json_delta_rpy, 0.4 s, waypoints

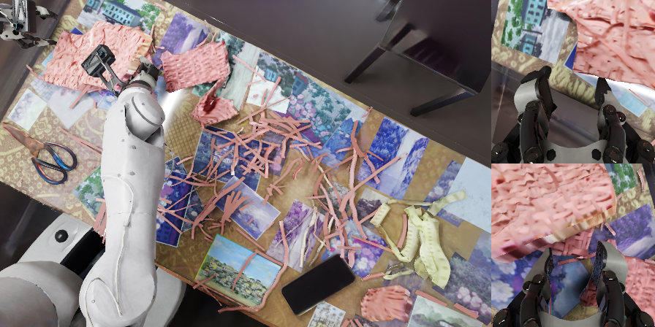R 559 164 36, 41 54 -73, 91 -26 32, 50. L 510 406 38, 53 -44 -73, -82 -48 -31, 50. Camera 493 -207 879, 4 3 -100, 59 -81 0

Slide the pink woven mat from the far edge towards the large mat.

{"right": {"position": {"x": -1.8, "y": -18.0, "z": 24.0}, "rotation": {"roll": 0.1, "pitch": 0.5, "yaw": 0.0}, "grip": 0.43}, "left": {"position": {"x": -2.5, "y": 13.5, "z": 24.4}, "rotation": {"roll": 0.0, "pitch": 0.1, "yaw": 0.0}}}
